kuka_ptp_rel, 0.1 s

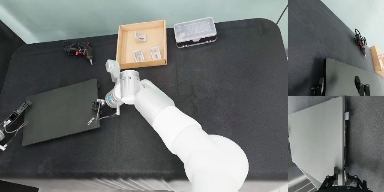R joints 61 1 -75 -42 121 48 -18, 492 146 46, 5 68 -73, 13 -73 -67, 15. L joints 0 45 -4 -74 -82 31 -12, 512 447 62, 85 -25 -46, 16 -70 69, 70. Camera 136 -222 873, 43 21 -88, 4 -98 -21

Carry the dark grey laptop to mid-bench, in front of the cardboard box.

R: PTP_REL {A1 0.02, A2 -0.10, A3 -0.03, A4 0.21, A5 -0.06, A6 0.08, A7 0.17}
R: GRIP(8.8)
L: PTP_REL {A1 0.24, A2 -0.11, A3 -0.18, A4 -0.15, A5 -0.19, A6 -0.05, A7 0.14}
